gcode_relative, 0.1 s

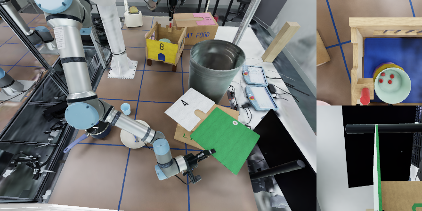R 696 -883 223, 91 42 1, 0 0 -100, 5. L 457 272 386, -6 2 -100, -28 -96 -1, 40. Camera 413 -1126 991, -3 57 -82, 100 5 0

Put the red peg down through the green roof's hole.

T1 G91 G1 X0.0 Y0.0 Z0.0 A0.0 B0.0 C0.0 S0.0
